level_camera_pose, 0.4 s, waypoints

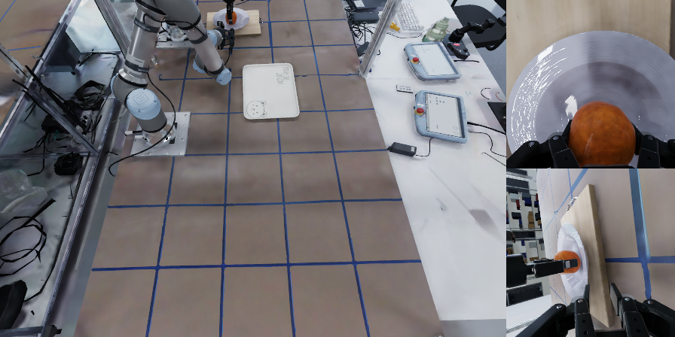R -185 920 1342, 13 51 85, -8 86 -51, 27. L -155 956 1537, -1 100 0, -2 -1 -100, 62. Camera 1003, -2 88 47, 100 2 0
R454730585513551585492586449027 L461739634499600500498499400062

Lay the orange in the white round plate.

L461739634499600500498500400082
